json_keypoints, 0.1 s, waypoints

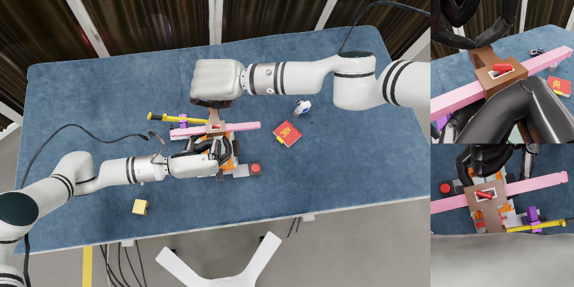R 452 -23 198, -22 13 -97, 27 96 7, 0, tips -13 101 97, -33 106 129, -30 86 77, -42 86 60, -61 81 54. L 395 -25 162, 78 -49 -40, -53 -85 -1, 35, tips 11 91 115, 33 121 142, 31 83 84, 45 84 67, 61 81 58. Camera 147 10 760, 35 -5 -93, -14 -99 0
{"right": {"points": [478.6, -38.4, 314.3, 449.2, -32.4, 197.7, 454.5, -13.2, 199.0], "thumb": [-13.3, 100.6, 97.3], "index": [-33.3, 106.4, 128.9], "middle": [-30.1, 86.3, 77.4], "ring": [-42.1, 85.6, 60.0], "little": [-61.0, 80.6, 53.9]}, "left": {"points": [301.3, 32.9, 210.1, 379.9, -48.8, 162.1, 409.5, -2.1, 162.8], "thumb": [10.9, 91.4, 115.1], "index": [33.4, 121.3, 141.8], "middle": [30.8, 83.2, 83.7], "ring": [44.5, 83.9, 67.5], "little": [60.9, 80.8, 57.7]}}

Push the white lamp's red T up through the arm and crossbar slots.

{"right": {"points": [478.4, -38.9, 314.2, 448.9, -32.4, 197.6, 454.2, -13.1, 199.1], "thumb": [-13.4, 100.5, 97.5], "index": [-33.2, 106.0, 128.7], "ring": [-42.1, 85.6, 59.9]}, "left": {"points": [299.3, 31.8, 209.9, 373.0, -57.6, 162.1, 411.9, 3.4, 162.8], "thumb": [11.6, 90.0, 117.4], "index": [33.6, 125.9, 142.8]}}
